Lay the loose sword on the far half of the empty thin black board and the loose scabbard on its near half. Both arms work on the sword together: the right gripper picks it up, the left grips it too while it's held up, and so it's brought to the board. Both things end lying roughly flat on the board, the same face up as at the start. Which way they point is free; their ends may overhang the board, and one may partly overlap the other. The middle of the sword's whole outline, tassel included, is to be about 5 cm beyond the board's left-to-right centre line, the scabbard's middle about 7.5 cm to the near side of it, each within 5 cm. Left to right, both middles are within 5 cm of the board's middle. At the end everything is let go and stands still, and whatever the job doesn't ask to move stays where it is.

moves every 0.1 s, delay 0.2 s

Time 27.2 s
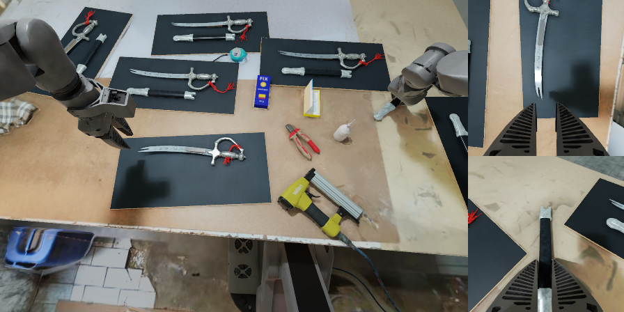C568 R652676379542585532561499420023e639575274 L419648324499600500502500400037e440524250

R501443498501491499490
R499441497501489499490
R499444497501489500490
R500447497501491500490
R503467499502495499490
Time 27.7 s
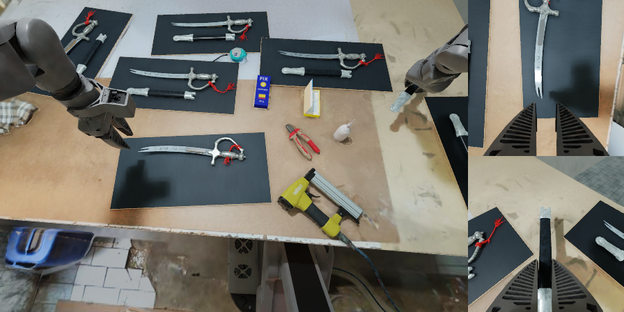C568 R649654377536585538573499432023e653559270 L419648324499600500502500400037e440524250

R504485501
R504496500e500494500
R503496502e499494501
R500495503
R500497502
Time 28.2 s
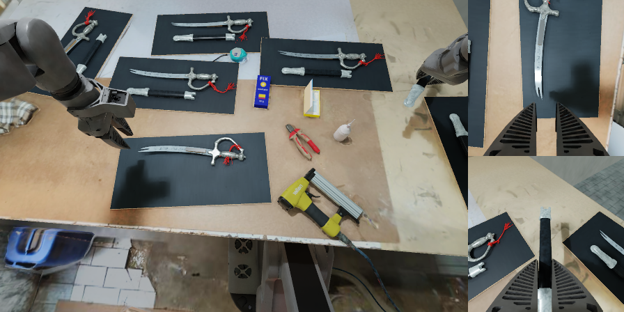C568 R650644375534585541577500436023e659552266 L419648324499600500502500400037e440524250

R501497501
R501498501
hold
hold
hold
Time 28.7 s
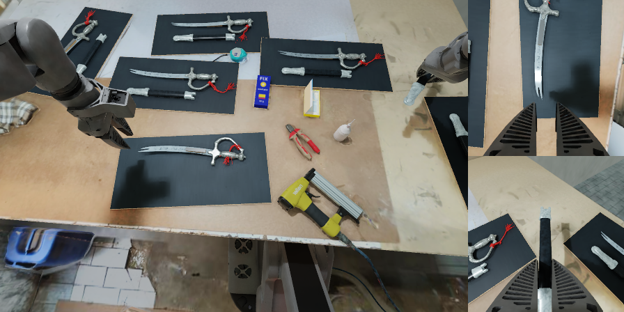C568 R649643376534584542577500436023e659551266 L419648324499600500502500400037e440524250

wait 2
R488499496500495500490
R476498491500489499490
R469498487500486499490
R466498486500484500490e509482491
R474498489501488500490e505481494
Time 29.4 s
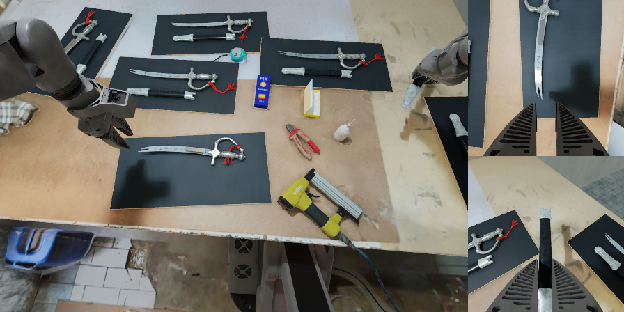C568 R643643374531584545583499444023e660549265 L419648324499600500502500400037e440524250

R472492492502488500490
R466493491501486500490
R473497489500488500490
R473498489500488500490
R469498487501485500490e503486495
